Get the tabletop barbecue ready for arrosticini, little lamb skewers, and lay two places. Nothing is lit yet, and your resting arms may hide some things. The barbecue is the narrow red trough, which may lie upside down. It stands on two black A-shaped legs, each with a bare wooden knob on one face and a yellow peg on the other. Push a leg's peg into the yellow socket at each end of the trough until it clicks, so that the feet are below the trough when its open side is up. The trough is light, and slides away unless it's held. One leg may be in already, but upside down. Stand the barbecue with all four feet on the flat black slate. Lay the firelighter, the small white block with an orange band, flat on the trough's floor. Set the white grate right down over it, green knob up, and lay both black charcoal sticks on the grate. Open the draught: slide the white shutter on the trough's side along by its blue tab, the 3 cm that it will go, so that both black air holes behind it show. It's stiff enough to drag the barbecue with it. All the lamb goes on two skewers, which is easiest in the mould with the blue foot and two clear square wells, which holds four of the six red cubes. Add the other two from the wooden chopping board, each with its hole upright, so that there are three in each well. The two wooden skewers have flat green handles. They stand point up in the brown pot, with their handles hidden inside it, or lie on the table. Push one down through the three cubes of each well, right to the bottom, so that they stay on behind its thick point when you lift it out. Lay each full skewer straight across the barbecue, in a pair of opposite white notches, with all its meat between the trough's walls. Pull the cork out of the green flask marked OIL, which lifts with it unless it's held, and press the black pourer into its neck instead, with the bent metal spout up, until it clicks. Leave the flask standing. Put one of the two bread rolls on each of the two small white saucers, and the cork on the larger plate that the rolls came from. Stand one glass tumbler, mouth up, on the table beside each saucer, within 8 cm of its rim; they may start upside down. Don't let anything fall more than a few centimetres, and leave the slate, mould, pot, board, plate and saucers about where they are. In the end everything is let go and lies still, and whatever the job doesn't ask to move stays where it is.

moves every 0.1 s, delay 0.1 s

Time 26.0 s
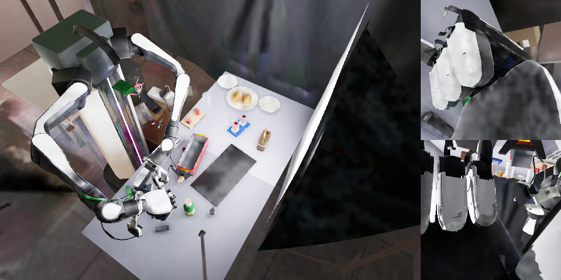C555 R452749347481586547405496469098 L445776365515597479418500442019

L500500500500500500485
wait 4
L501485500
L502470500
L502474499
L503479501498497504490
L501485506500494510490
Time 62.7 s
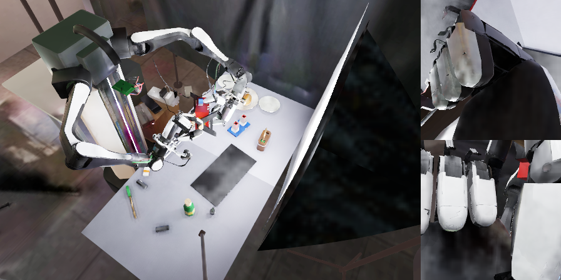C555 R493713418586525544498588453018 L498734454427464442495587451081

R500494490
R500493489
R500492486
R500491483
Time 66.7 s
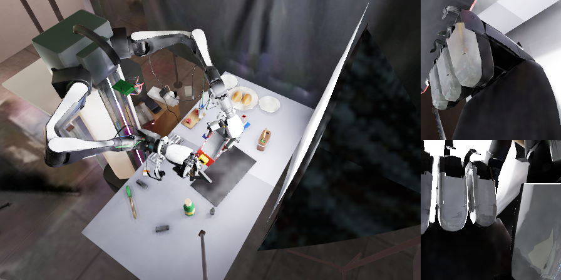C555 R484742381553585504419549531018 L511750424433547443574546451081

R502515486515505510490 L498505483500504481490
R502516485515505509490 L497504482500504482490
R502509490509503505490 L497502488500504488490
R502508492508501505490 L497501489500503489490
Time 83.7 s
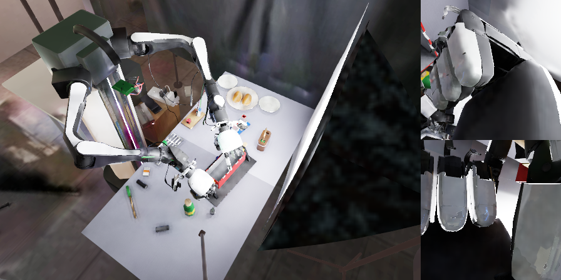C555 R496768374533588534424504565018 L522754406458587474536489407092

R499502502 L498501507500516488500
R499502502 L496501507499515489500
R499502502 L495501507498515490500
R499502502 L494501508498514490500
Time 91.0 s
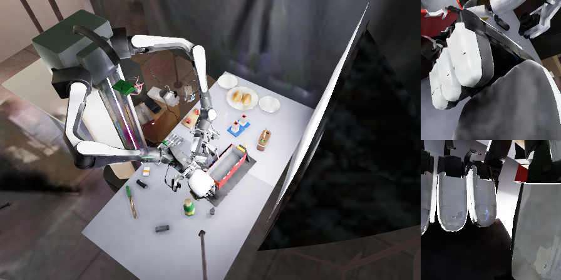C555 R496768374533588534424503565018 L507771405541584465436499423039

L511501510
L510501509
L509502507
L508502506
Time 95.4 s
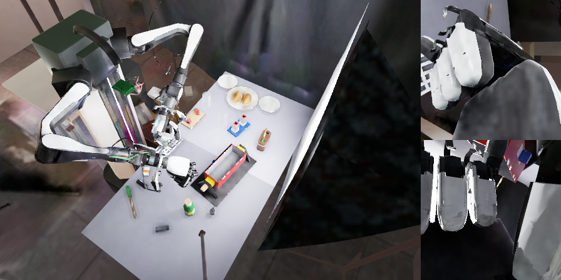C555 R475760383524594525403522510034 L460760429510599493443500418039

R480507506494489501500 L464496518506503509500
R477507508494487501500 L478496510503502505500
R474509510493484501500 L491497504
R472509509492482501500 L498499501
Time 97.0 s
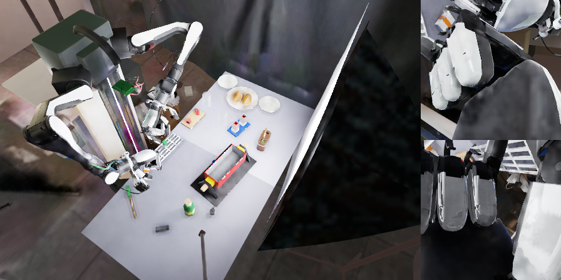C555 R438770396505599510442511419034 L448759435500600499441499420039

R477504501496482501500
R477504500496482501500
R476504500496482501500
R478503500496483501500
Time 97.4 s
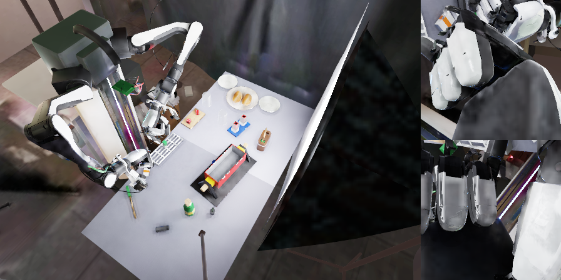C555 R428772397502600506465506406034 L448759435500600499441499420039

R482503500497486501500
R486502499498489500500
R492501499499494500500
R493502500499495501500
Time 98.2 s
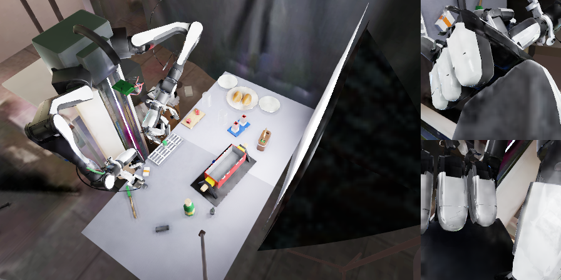C555 R419773398500600501491501400034 L448759435500600499441499420039

R493502501499494500500
R496501500500496500500
R498500500
hold
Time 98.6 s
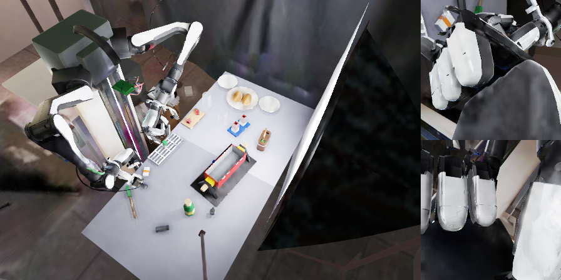C555 R417773398500600500498500400034 L448759435500600499441499420039

hold
hold
R511504506500501500528
R521507511500501500528
R525506513500501498521
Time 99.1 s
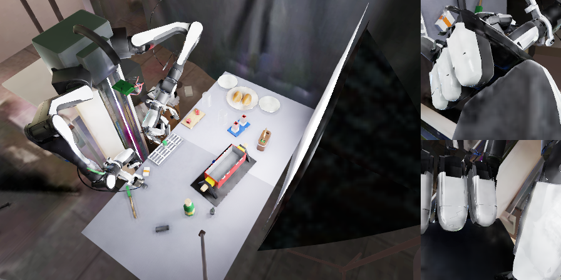C555 R416774398498600499498499400040 L448759435500600499441499420039

R521508512500500498513
R515511509500500499509
R512511508501500499507
R508508505501500500506
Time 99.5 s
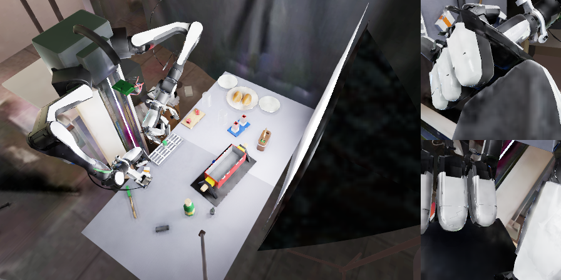C555 R424777402499600499497499400056 L448759435500600499441499420039

R504508503500500500505
R502508501500500500505
R500509501500500500505
R500509501500500500505
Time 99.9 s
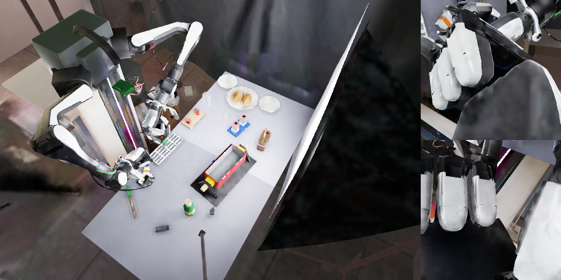C555 R427780403500600500497500400057 L448759435500600499441499420039

R499506501500500501505
R500506500
R500507500
R500505500
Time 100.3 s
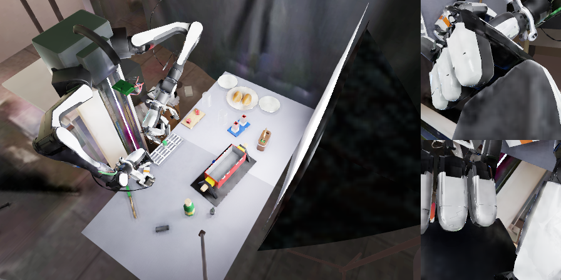C555 R427782403500600500497500400058 L448759435500600499441499420039

R499503501
R500503501
R499503501
R499503501
R499503501
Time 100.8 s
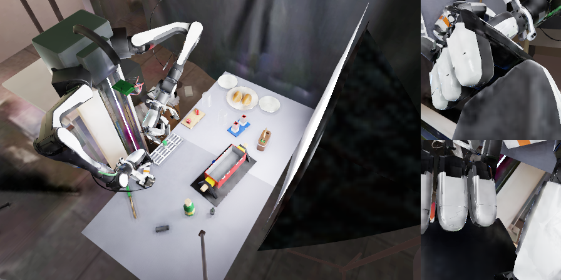C555 R427782403500600500497500400058 L448759435500600499441499420039

R500502501
R500502501
R500502501
hold
R500502501
R500502501
R500502501
R500502500500500500460
R500502501500500500460
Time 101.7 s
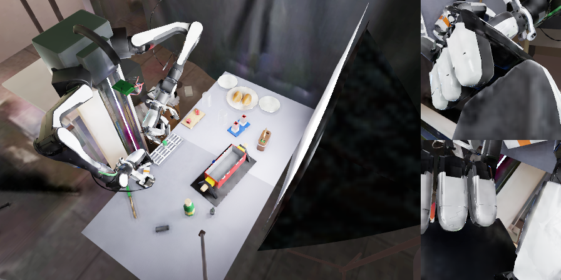C555 R427782403500600500497500400058 L448759435500600499441499420039

R500502502500500500460
R500501505501500500462
R500501505501500500462
R500501505501499500462
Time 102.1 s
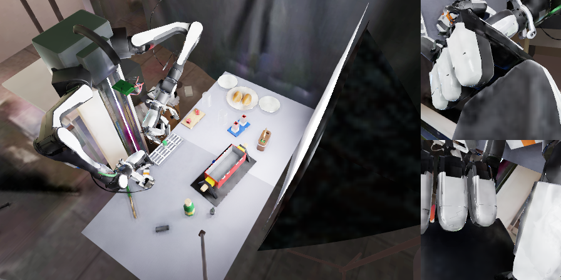C555 R427783401499600499496499400042 L448759435500600499441499420039

R500501505
R500501505
R500501505
R500501505
R500501505
R500501505
R500501505
R500501505
R500501505
R499501505
R499501505
R500501505
R500501505
R500485505
R499470506
R514468503501504498490
R530473495499509497490
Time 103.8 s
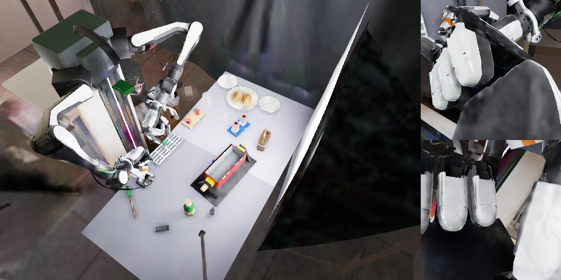C555 R426780404497600500498500400042 L448759435500600499441499420039

R534480493498510498490
R536483495498508497490
R538485497499507497490
R540485497500507497490
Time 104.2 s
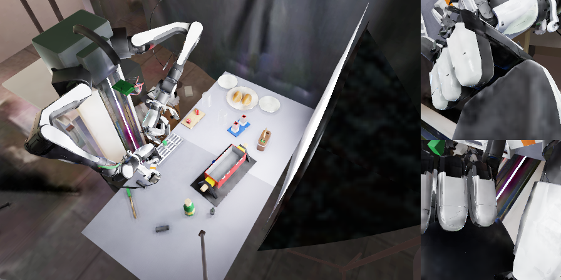C555 R438772403497600499484498401042 L448759435500600499441499420039

R528489498500505497490
R528489498500505497490
R531488498500506498490
R539486497499507497490
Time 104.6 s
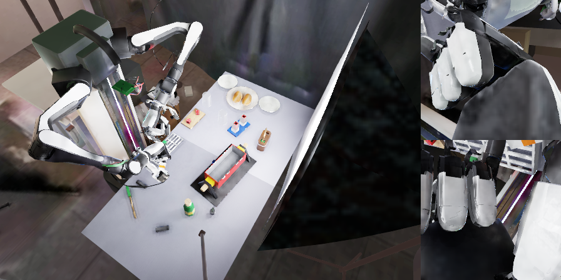C555 R449769403498600499476498403042 L448759435500600499441499420039

R527489498500504498490
R527490499500504497490
R531489499500506499490
R537487498499507498490
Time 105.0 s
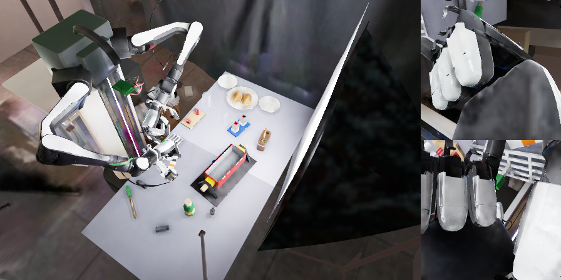C555 R461766403499600498468498405042 L448759435500600499441499420039

R527488499500504497490
R526489499500503498490
R530488498500505500490
R538486498500506499490
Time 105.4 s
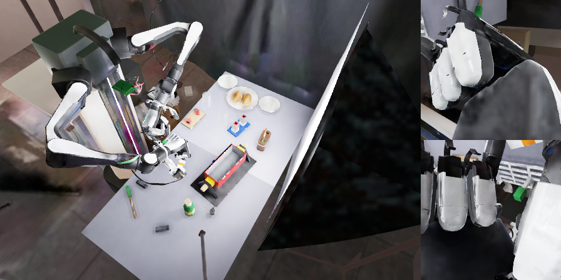C555 R470763403500600498462498407042 L448759435500600499441499420039

R527489499500504498490
R526490499500504498490
R530489498500505499490
R537488497499506499490
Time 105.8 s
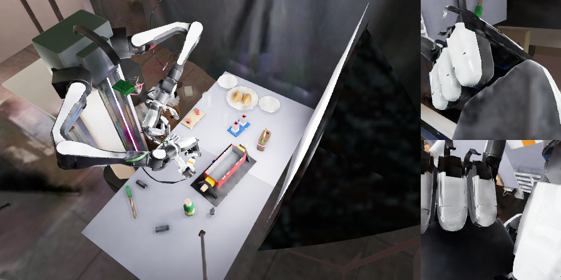C555 R481759403500600498455498410042 L448759435500600499441499420039

R527489498500504499490
R526491499500503499490
R530492497501504500490
R538490495500505499490
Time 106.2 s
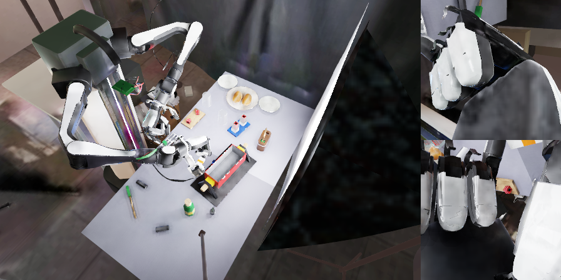C555 R494756402500600497449497414042 L448759435500600499441499420039

R526492497500504499490
R526494498500503499490
R530495496501504501490
R536495494501505500490
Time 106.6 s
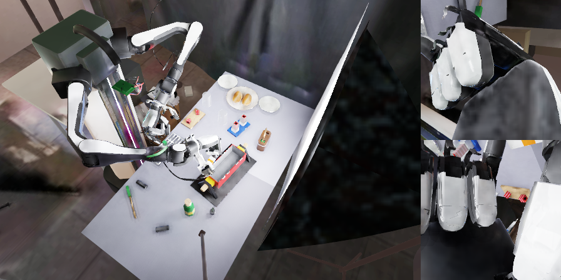C555 R504754402500600497445498417042 L448759435500600499441499420039

R525495496500503499490
R521498497500503500490
R520499497501504501490
R520498496501504501490
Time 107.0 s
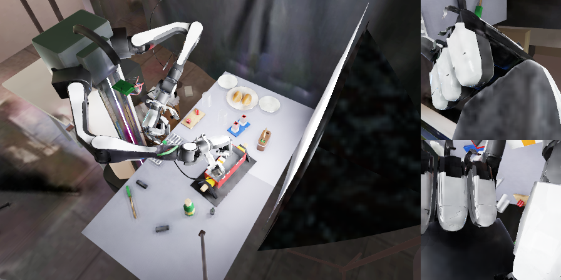C555 R516753401500600498439498420042 L448759435500600499441499420039

R517497496501503500490
R513498496501502500490
R507502496
R502505496
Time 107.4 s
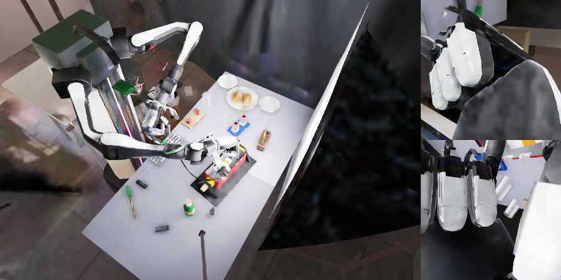C555 R522753400500600499436499423042 L448759435500600499441499420039

R500507496500501501490
R499508495
R499508495
R499507494
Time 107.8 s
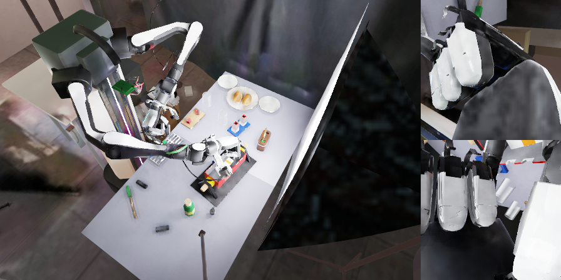C555 R523755401500600499436499423042 L448759435500600499441499420039

R498504494
R498501495
R498499495
R498499495
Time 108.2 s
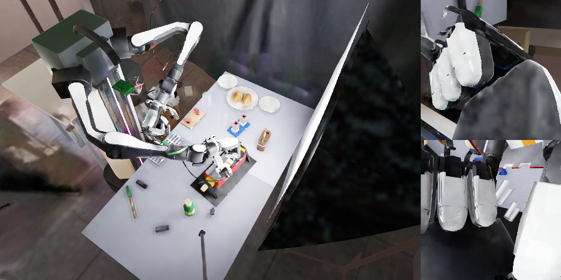C555 R524756400500600499436499423042 L448759435500600499441499420039

R498499495
R498499495
R498499496
R499499497
R499500497
R499500498
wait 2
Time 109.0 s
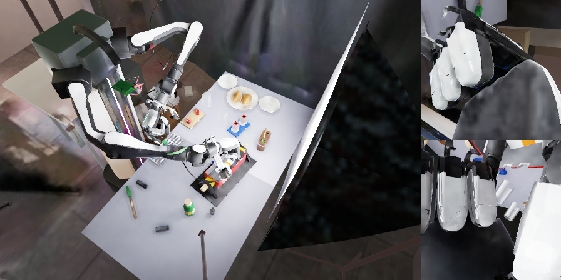C555 R523756400499600499436499423042 L448759435500600499441499420039

hold
hold
R500508501500501500490
R500515502
R500521502
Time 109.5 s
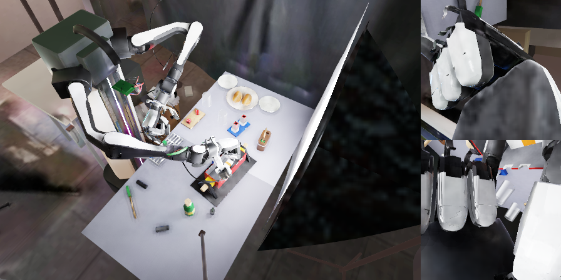C555 R523757400500600499435499424042 L448759435500600499441499420040

R500522502501501501490
R500521504
R500519504
R500514504
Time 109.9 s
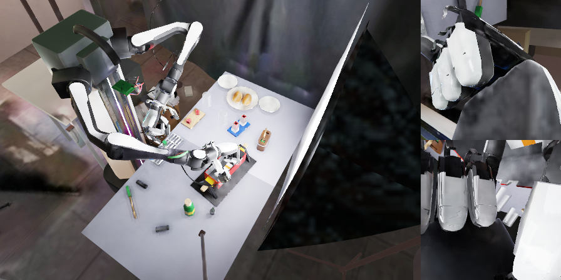C555 R523764399500600500435500424042 L448759435500600499441499420040

R501511503500501501490
R501509503
R501509503
R501509503
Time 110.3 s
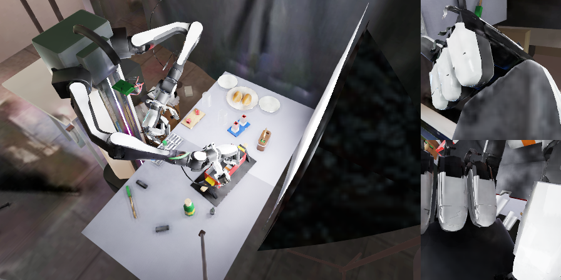C555 R523768400499600500434499425042 L448759435500600499441499420040

R500509502
R500509503
R500507503
R500504502
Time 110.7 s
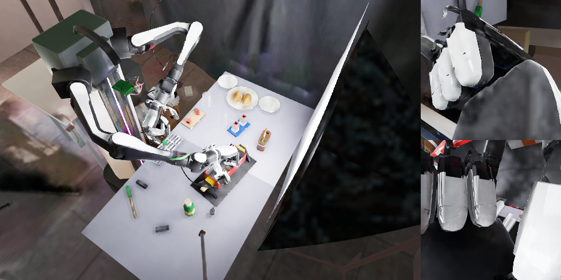C555 R523771400499600500434499425042 L448759435500600499441499420040

R500502502
R500502502
R500502502
R500502502
R499502502
R499502502
R499502501
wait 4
R500501500500500500517
R500501500500500500517
R499501500500500500513
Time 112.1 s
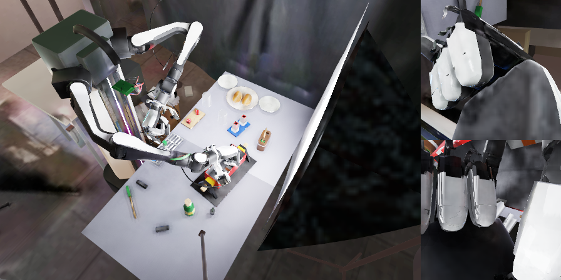C555 R524771400500600500434500425043 L448759435500600499441499420040

R499501500500500500508
R499501498500500500507
R499501498500500500506
R499501498500500501506
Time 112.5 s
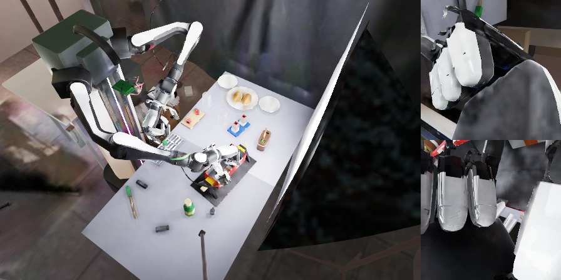C555 R524771401500600500434500425047 L448759435500600499441499420040

R499501499500500501505
R499501499500500500505
R499486499500500500505
R499471498499501500505
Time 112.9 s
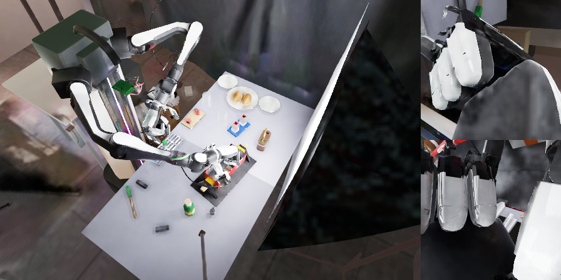C555 R524771401499600500434499425047 L448759435500600499441499420040

R502459499500500498505
R506451499501500496505
R499454498503499496505
R490462496503498497505
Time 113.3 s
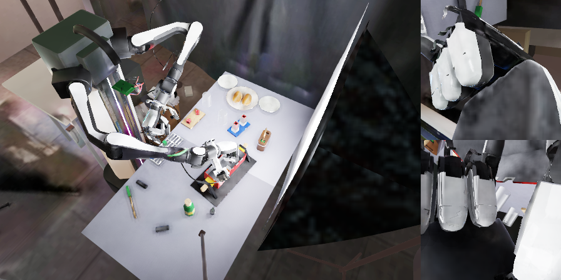C555 R522761401497600499434498425047 L448759435500600499441499420040

R477475492503498498505
R469484489503498498505
R464489488504499499505
R463492487503499499505
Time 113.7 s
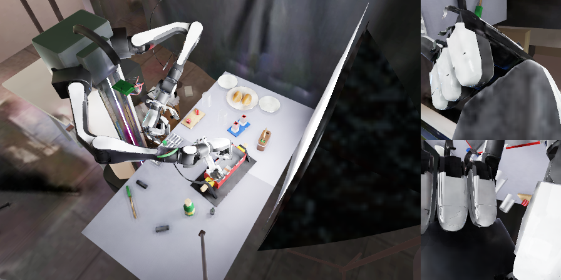C555 R512755399498600503437501423048 L448759435500600499441499420040

R463494488503499499505
R464495489503499499500
R464498490
R464502490502500500500
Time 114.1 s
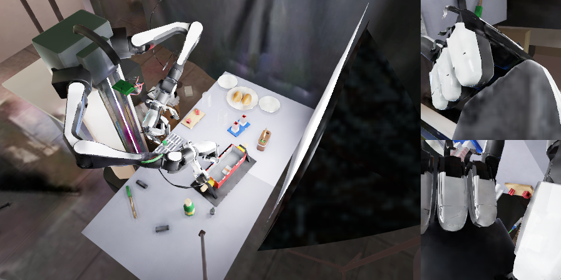C555 R498756396497600505439503421048 L448759435500600499441499420040

R464503491503500500500
R465504491
R465505491502500500500
R465505492502500501500
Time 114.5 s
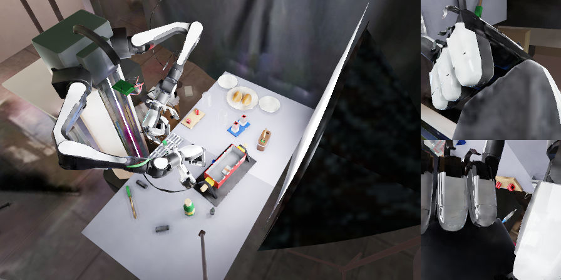C555 R484759394497600507440504420048 L448759435500600499441499420040

R466505492502500501500
R465505493
R465505493501500501500
R465505494
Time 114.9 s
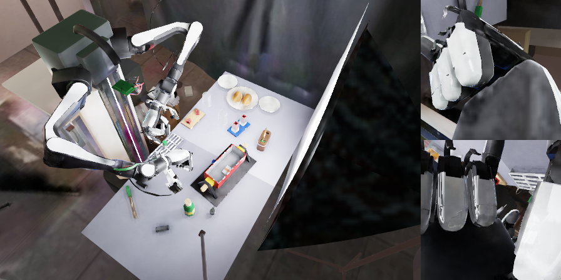C555 R470764392495599508441504419048 L448759435500600499441499420040

R466504494502500501500
R465505494
R465505494501500501500
R464505495501500502500
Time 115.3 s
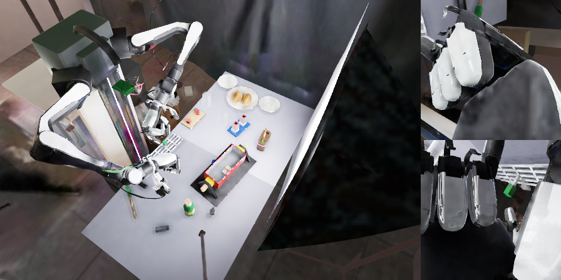C555 R458767390493599510442504418048 L448759435500600499441499420040

R466504495501500502500
R466504495501500502500
R466504496
R469504497501500502500
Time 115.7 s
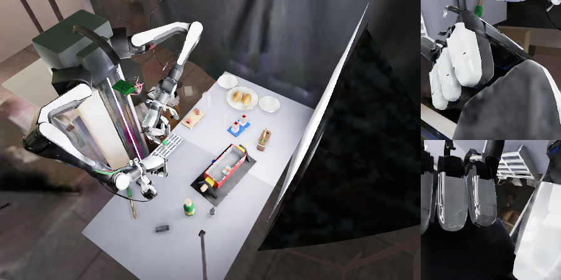C555 R442771388490599510443502418048 L448759435500600499441499420040

R480502499
R486500498
R488500499500501499500
R487500499
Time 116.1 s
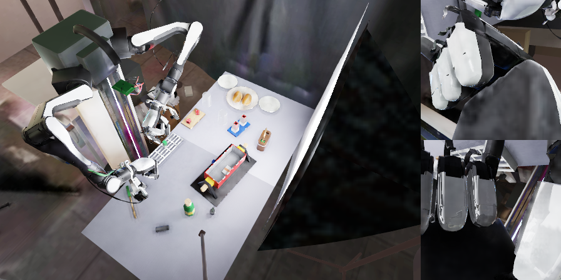C555 R433772387487599510444501417048 L448759435500600499441499420040

R490500500500500500500
R494499500
R497498500501501499500
R498498500
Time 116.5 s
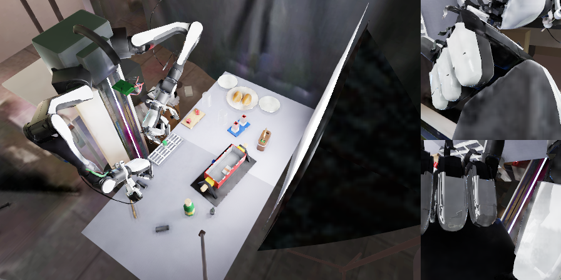C555 R427774387485598510444500417048 L448759435500600499441499420040

R498498499
R498499499
R499499500500501499500
R502498500
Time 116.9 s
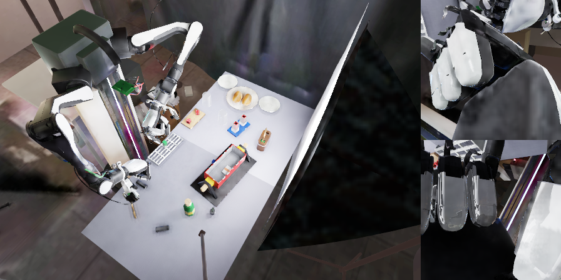C555 R424774386484598510444499417048 L448759435500600499441499420040

R505497501
R507497500
R507497500
R507497500
R507497500
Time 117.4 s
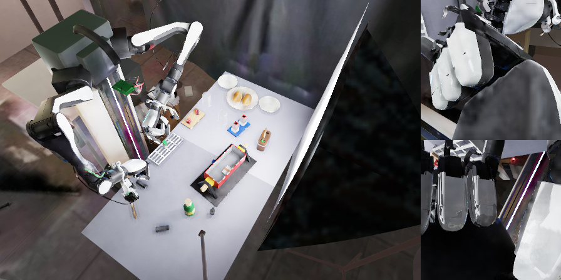C555 R423774387484598510444499417048 L448759435500600499441499420040

R505497500
R503498500
R502499500
hold
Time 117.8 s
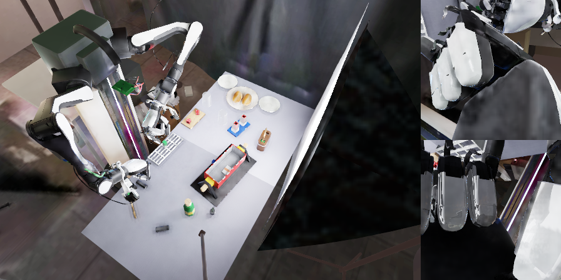C555 R424774387485598510444500417048 L448759435500600499441499420040

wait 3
L500509499
L500518499
L499516500
L498514500
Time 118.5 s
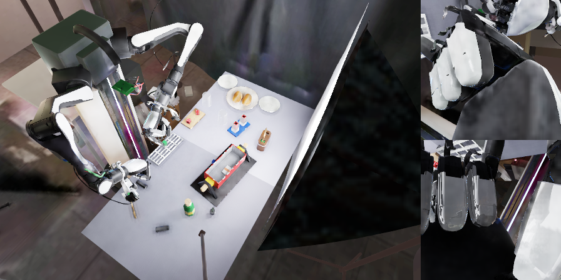C555 R424774387485598510444500417048 L449762435501600499441500419040

L499513499
L500513499
L499509500
L499507500
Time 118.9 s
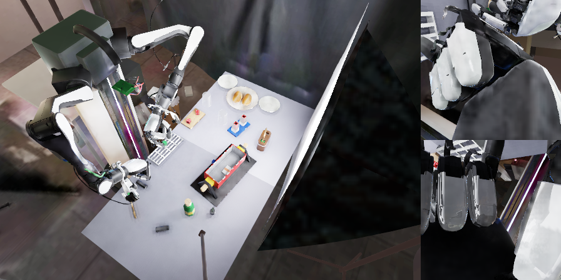C555 R424774387485598510444500417048 L449767435500600500441500419040

L499507499
L500508499
L500509499
L500508499
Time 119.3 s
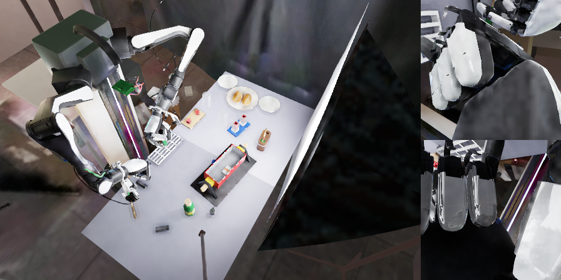C555 R424774387485598510444500417048 L449769435500600500441500419040

L499507500
L499503500
hold
hold
